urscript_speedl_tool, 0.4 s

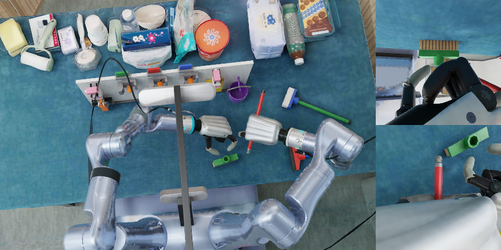R 211 1493 322, -15 99 2, -98 -15 16, 10, tips -7 96 111, -23 114 142, -32 79 99, -43 85 79, -59 88 69. L 117 1529 273, 30 50 -81, 94 1 35, 29, tips 14 93 120, 34 125 143, 27 81 76, 46 85 70, 60 86 57. Camera 1591, 0 97 23, 100 0 0

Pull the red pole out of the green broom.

speedl(in_tool([-0.042, -0.066, 0.159, 0.18, 0.90, 0.61]), a=5) # right
rq_move(255) # right
set_thumb([0.000, 0.000, 0.000]) # right
set_index([0.000, 0.000, 0.000]) # right
set_middle([0.000, 0.000, 0.000]) # right
set_ring([0.000, 0.000, 0.000]) # right
set_little([0.000, 0.000, 0.000]) # right
speedl(in_tool([0.000, 0.000, 0.000, 0.00, 0.00, 0.00]), a=5) # left
rq_move(171) # left
set_thumb([0.000, 0.000, 0.000]) # left
set_index([0.000, 0.000, 0.000]) # left
set_middle([0.000, 0.000, 0.000]) # left
set_ring([0.000, 0.000, 0.000]) # left
set_little([0.000, 0.000, 0.000]) # left
